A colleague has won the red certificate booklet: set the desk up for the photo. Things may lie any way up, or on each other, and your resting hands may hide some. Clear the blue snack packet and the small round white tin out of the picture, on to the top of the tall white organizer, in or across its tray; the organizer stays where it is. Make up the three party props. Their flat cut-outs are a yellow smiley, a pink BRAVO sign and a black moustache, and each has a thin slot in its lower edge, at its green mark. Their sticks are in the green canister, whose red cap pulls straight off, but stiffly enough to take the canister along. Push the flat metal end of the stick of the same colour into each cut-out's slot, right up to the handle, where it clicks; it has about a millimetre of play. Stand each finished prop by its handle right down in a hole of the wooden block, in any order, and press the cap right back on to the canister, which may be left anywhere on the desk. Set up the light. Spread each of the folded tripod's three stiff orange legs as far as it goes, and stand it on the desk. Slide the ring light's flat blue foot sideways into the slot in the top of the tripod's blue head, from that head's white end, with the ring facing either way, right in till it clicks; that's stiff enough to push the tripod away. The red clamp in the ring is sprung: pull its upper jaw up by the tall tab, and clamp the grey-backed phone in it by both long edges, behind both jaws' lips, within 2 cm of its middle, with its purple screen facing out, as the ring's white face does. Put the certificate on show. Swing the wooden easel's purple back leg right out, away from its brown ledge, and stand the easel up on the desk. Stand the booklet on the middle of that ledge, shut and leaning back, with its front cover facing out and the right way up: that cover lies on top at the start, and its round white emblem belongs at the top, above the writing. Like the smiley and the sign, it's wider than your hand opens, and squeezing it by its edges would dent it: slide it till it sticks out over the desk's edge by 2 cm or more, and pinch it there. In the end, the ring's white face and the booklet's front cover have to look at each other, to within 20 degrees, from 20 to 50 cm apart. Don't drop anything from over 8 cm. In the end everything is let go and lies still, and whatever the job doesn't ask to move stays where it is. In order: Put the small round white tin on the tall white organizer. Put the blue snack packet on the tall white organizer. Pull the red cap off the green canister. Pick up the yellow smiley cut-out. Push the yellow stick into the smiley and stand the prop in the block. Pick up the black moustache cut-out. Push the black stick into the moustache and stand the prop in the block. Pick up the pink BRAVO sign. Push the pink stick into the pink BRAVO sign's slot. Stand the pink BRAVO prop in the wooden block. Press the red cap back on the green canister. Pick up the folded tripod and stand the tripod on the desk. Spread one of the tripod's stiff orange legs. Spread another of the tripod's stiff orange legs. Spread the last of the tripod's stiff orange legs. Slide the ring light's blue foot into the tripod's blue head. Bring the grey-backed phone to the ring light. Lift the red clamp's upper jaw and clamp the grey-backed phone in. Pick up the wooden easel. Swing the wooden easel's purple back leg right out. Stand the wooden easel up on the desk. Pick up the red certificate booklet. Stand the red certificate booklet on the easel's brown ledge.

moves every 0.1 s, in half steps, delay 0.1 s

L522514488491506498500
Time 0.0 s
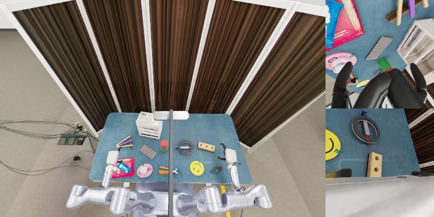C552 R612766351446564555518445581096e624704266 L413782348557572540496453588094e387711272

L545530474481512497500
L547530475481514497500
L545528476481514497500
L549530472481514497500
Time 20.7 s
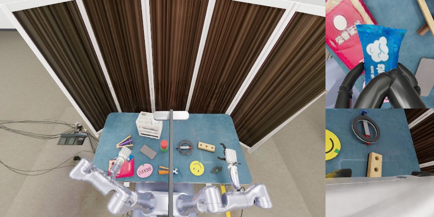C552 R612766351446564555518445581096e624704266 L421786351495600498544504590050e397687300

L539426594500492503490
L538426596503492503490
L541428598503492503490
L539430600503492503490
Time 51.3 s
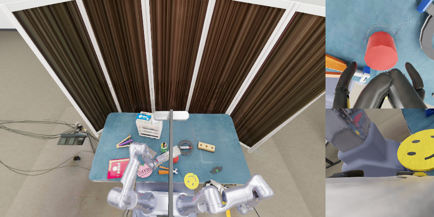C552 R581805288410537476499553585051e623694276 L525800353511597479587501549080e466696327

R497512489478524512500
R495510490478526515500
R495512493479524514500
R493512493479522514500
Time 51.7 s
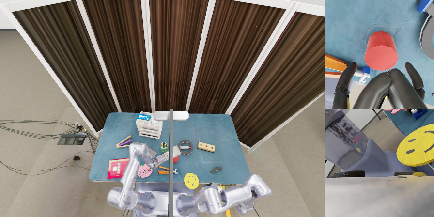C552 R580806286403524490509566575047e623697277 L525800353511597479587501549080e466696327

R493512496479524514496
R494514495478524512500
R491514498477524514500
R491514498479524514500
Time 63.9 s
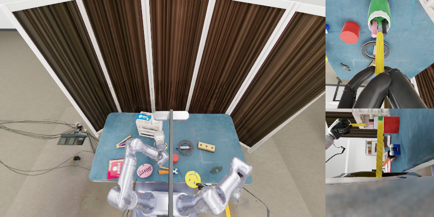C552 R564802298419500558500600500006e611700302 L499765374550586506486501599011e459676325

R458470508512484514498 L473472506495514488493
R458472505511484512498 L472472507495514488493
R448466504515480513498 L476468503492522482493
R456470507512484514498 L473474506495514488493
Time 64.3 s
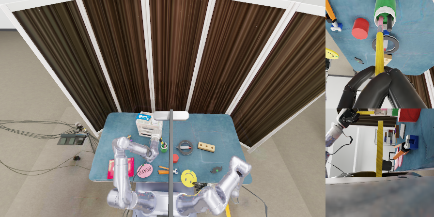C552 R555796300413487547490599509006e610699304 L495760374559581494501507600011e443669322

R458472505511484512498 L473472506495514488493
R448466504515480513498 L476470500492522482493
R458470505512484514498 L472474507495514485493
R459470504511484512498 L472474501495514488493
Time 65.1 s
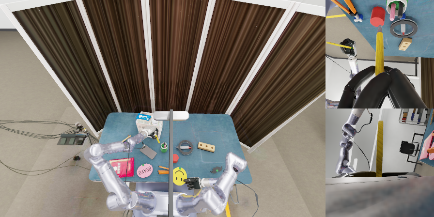C552 R536783302409464521469592522006e605698309 L486750372569566470529513595011e416662308

R433452509521474519498 L460456467496528480493
R432452506519474520498 L460456458496528480493
R434454505518474519498 L462454452495528482493
R432456506519474517498 L465454452492526485493
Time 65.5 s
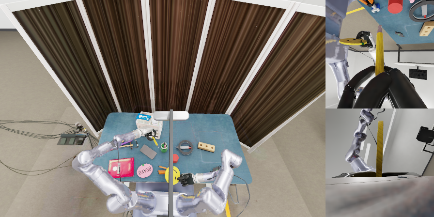C552 R523774303413451499453584526006e599698314 L481741364569555453551510586011e407662299

R432454506521474519498 L472450451489526488493
R434454505519474520498 L478450450487528488493
R434454505518472519498 L481448453481526491493
R434454505519472517498 L485446454477526493493
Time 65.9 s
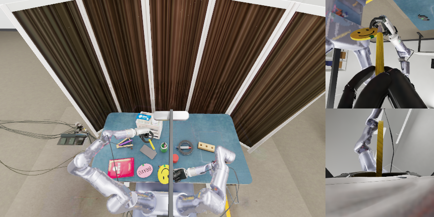C552 R510765305422442476437573527006e591697319 L476730353563543435567512573012e405661296

R432452506521474519498 L490444454478528494493
R434454505518474519498 L493446454477526496493
R434454505518474519498 L493446454474526496493
R432454504519472520498 L493446454474526496493
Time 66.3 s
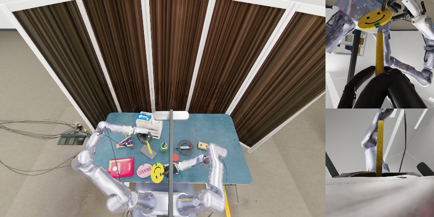C552 R496755306436437455424560524006e580695323 L473718344551528419580520557012e408661300

R459472501512484511498 L496470472486516498493
R487492496504494504498 L500494492496506499493
hold
hold
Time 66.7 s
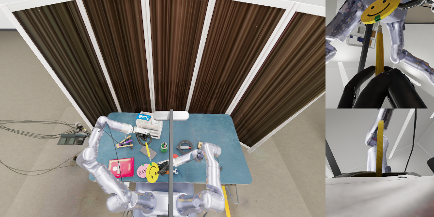C552 R489750307446437445418553520006e573695325 L473712339544520412585523548012e410663304

hold
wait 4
L495508493503502494493
L492512488504504490493
L494510489501502490493
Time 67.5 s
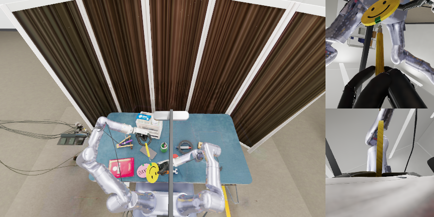C552 R489751307446437445418553520006e573695325 L472713338543520412586521547012e410664304

L498508490500500494493
L501508490498500496493
L501506490
L502504491
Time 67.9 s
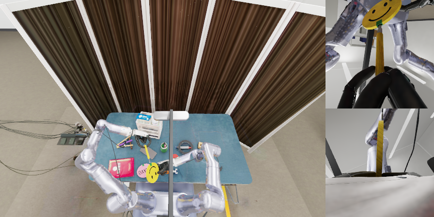C552 R489751307446437445418553520006e573695325 L471716336543518412587518546012e407666303

L502506491
L504506493
L501502496
hold
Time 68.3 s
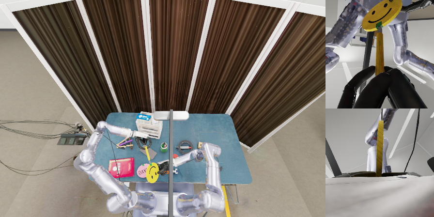C552 R489751306446437445418553520006e573696325 L472717335543517412587518546012e407665302

hold
hold
L502506491
L505512486
L504510487
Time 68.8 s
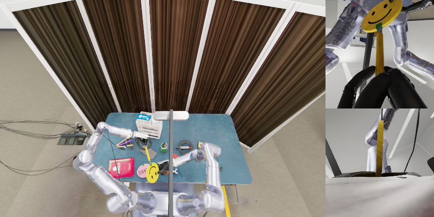C552 R489751307446437445418553520006e573696325 L472718333543518412587517546012e406665301

L504508490
L504508490
L504508490
L503504494
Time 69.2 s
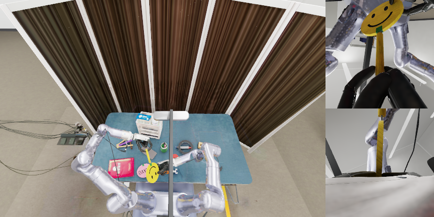C552 R489751307446437445418553520006e573696325 L473720331543518412587517546012e405664299

L503506494
L502508491
L502506491
L503502497
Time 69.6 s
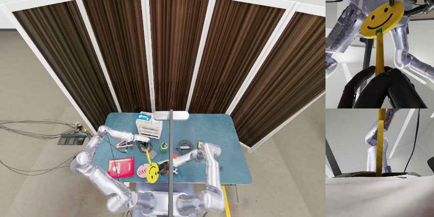C552 R489751306446437444418553520006e573696325 L474721330543518412587517546012e405664299

hold
hold
hold
L501500499501502499529
L501500499501502499529
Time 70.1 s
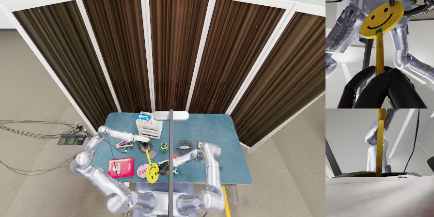C552 R490751306446437444418553520006e573696325 L474721330543518412587517546013e405664298

L501502499500500500517
R503502497
R503502497
hold
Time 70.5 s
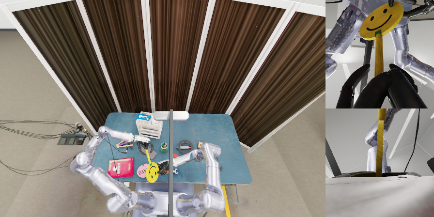C552 R489750307446437445418553520006e573696325 L474721329543518412587517546031e405664299

hold
L491496516
L486494525
L487496526
L494500513
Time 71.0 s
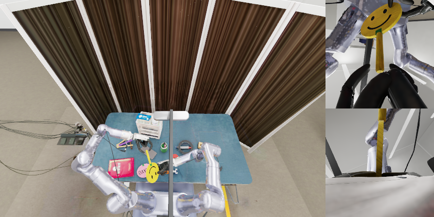C552 R489751307446437445418553520006e573695325 L472720333544519412587517547031e405665300

L496500510
L495498512
L495498514
L495500512
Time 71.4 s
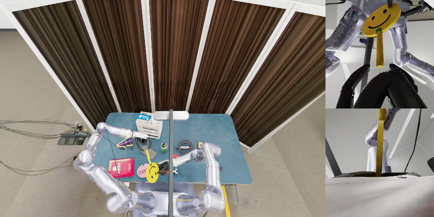C552 R489751306446437445418553520006e573695325 L471720335544519412587516547031e406667302

L495500512
L495500512
L498500509
hold
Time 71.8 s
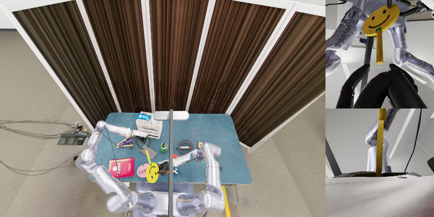C552 R489751306446437445418553520006e573695325 L470719338544519412587516546031e406669304

hold
hold
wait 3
R520500496488506508498
R541500491477512517498
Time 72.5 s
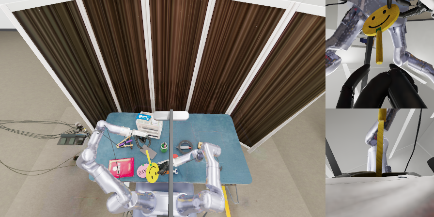C552 R490750306446435446417553520006e574697325 L470720338543518412587517546031e407669305

R550504489471514520498
R549502490471514523498
R547502496471514523498
R545502500470514521498
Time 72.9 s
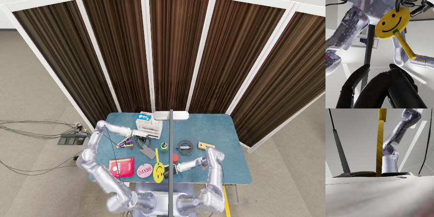C552 R500751305452419465412544518006e582710321 L470720338543518412587517546031e407669305

R546502506471514523498
R544502510473514521498
R543502515473514521498
R542504519471514523498
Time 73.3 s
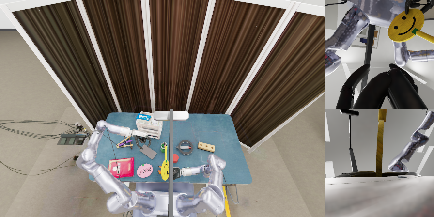C552 R509752307463408488408534519006e587725314 L470720338543518412587517546031e407669305

R541504523471514523498
R541504526473514521498
R541504532473514521498
R541506535473514521498
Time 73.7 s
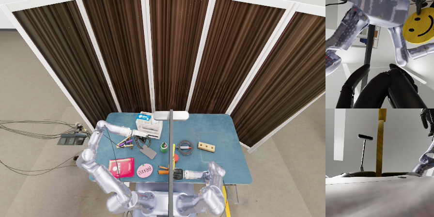C552 R518753312477403511406525522006e588737306 L470720338543518412587517546031e407669305

R542506537473514521498
R542504537473516521498
R542504540474516520498
R543506544474514520498
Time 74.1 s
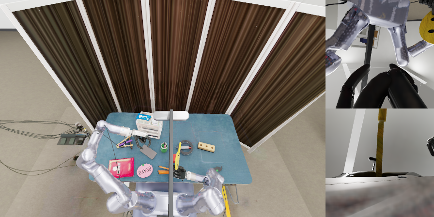C552 R526754320494406533405516526006e587746297 L470720338543518412587517546031e407669305

R544506547474516520498
R542506546473516521498
R545508549473516521498
R545508549474516520498
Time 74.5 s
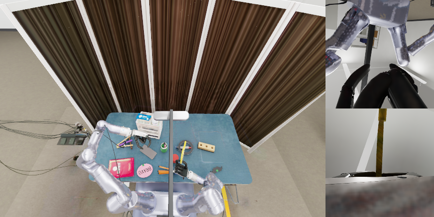C552 R535756330511416552406508533006e586750291 L470720338543518412587517546031e407669305

R547508550473514518498
R548508551473514518498e522496485
R550508553473516518498e526492486
R548510551473514518498
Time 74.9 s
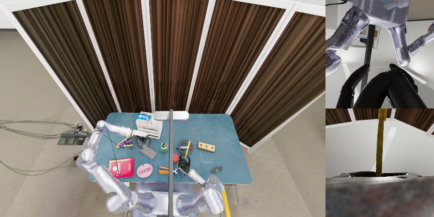C552 R544758341528431567409503541006e588751288 L470720338543518412587517546031e407669305

R529506531484508509498
R531504531484510509498
R543508544475512515498
R534506534485510511498
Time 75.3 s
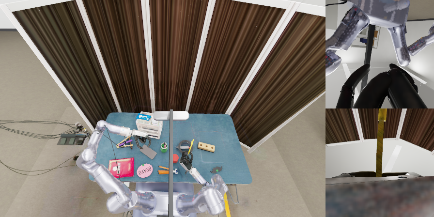C552 R552759349539446574412500547006e593748288 L470720338543518412587517546031e407669305

R534506531485508511498
R543510542475510515498
R536506532484510509498
R536506532484508509498
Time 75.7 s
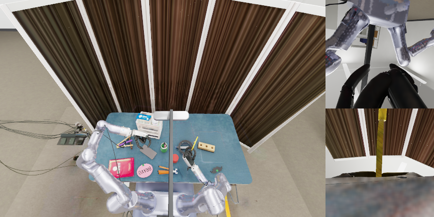C552 R559761356549461578415499553006e597745288 L470720338543518412587517546031e407669305

R546510541475510515498
R539504532484510509498
R536506529484508509498
R547510537477510517498
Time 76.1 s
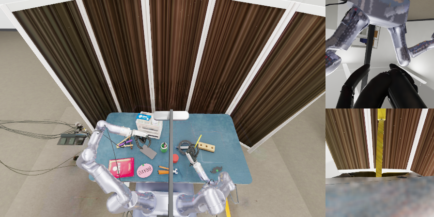C552 R567763363556477579418500558006e602740289 L470720338543518412587517546031e407669305

R540504530484508509498
R535504526485506508498
R540506530481508512498
R543504530482510511498
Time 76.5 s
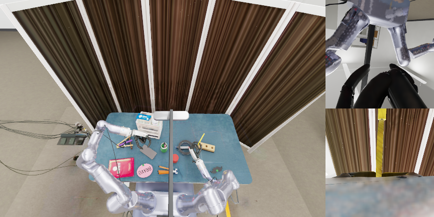C552 R575765369562493578421501562006e606734291 L470720338543518412587517546031e407669305

R523502516490504505498
R518502513493502505498
R519504515492504506498
R522500514490506505498
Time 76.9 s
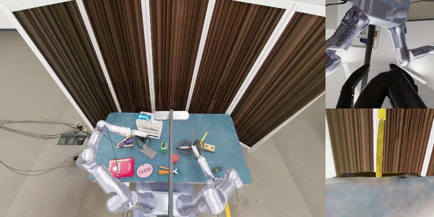C552 R581766373565503576424503564006e609729291 L470720338543518412587517546031e407669305

R516500512493504505498
R513500512495502503498
R512502511495502503498
R513500509495502503498
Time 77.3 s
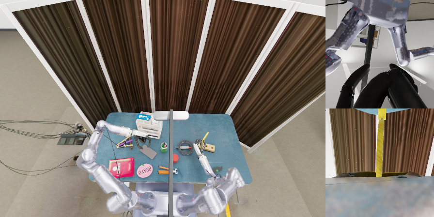C552 R584766375566510574425504566006e610726292 L470720338543518412587517546031e407669305

R512500508495502503498
R509500508
R504500504
hold
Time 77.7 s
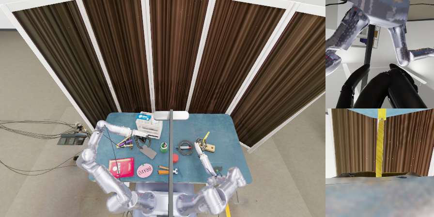C552 R586766376567513573426505567006e611724292 L470720338543518412587517546031e407669305

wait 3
R499506504499500501498
R496512504497500503498
R495510503
R497510503
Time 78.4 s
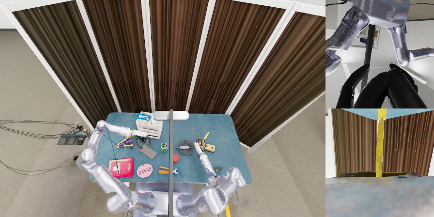C552 R586768377567514573426504567006e611725293 L470720338543518412587517546031e407669305

R499514501
R497510500
R499508499
R500512500
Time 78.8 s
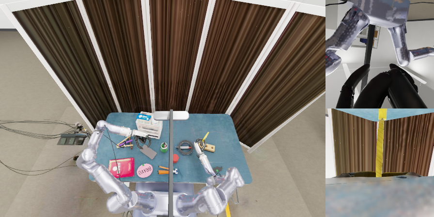C552 R586770377567515573426504567006e610727293 L470720338543518412587517546031e407669305

R500510500
R499504499
hold
hold
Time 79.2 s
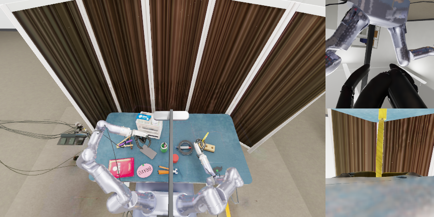C552 R586771377567515573426504567006e609728293 L470720338543518412587517546031e407669305

R500510497
R499518499
R500520500
R500512500
R499510499
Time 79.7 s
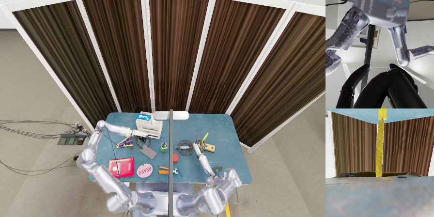C552 R585774377567515573426504567006e608730292 L470720338543518412587517546031e407669305

R499512499
R499516499
R500516500
R500514500
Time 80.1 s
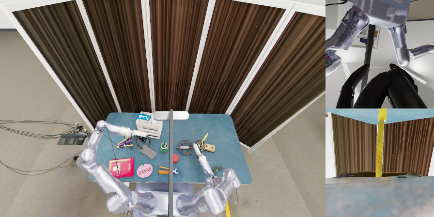C552 R585776377567514573426504567006e606732292 L470720338543518412587517546031e407669305

R500512497
R500512497
R500512497
R500510497
R500510497
R500512497
R499512499
R499512499
R500510497
R500510497
R499512499
R499512499
R499510499
R499510499496500502532
R499512499496500502532
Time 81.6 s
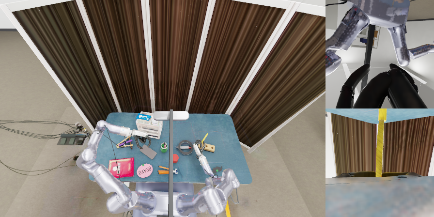C552 R585776377567514573426503567009e606733292 L470720338543518412587517546031e407669305

R500508497497500500518
R501504499499500499505
hold
hold
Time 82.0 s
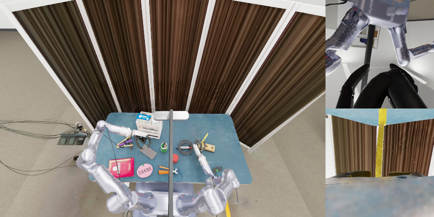C552 R585777377566515573426504567028e606733292 L470720338543518412587517546031e407669305

hold
R480498477
R459492455
R471496469
R475498480494496497500
R466496478492492490500
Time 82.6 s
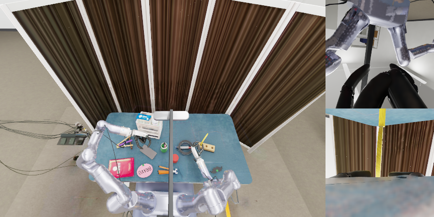C552 R580776371566514573425506566028e607733291 L470720338543518412587517546031e407669305

R461502486485486484506
R463504499482484478506
R468506503479482476507
R469508502479482476506
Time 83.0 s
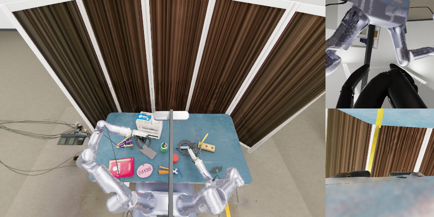C552 R572776369561514578421523557032e610725294 L470720338543518412587517546031e407669305

R472510499479482476506
R473514494477482474505
R475516491479482473507
R478518488480482474506
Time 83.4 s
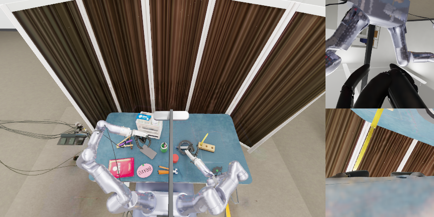C552 R566779368553516583421545541036e611713299 L470720338543518412587517546031e407669305

R481522483479482473507
R485522481479482473506
R489524477479482476507
R492524474480482474506
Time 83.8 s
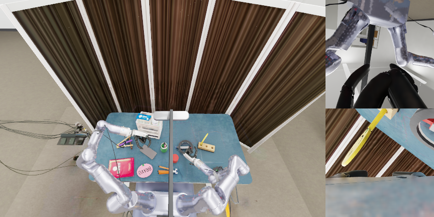C552 R563783364545519587428565523041e609701305 L470720338543518412587517546031e407669305

R494526471479482473506
R498526469479484473505
R503524470480484474507
R504520474483488480506
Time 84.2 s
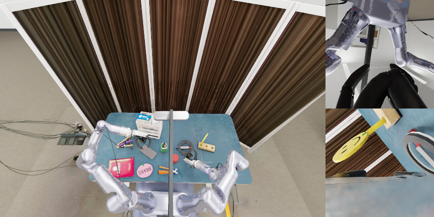C552 R562789358538524589440580504046e604692309 L470720338543518412587517546031e407669305

R505516480488490484500
R503512481489492488505
R503510484491494489505
R504508487492494490500
